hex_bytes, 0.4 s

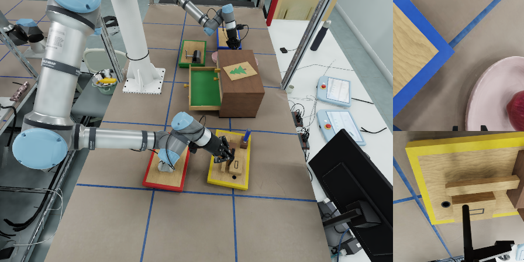R 162 810 425, 69 71 -10, 25 -11 96, 12. L 319 944 1428, 30 89 -34, 60 -46 -65, 30. Camera 1006, 1 82 57, 100 -1 0

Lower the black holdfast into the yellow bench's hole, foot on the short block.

7D87D88258177D97CBFF5800800800800800800A8E
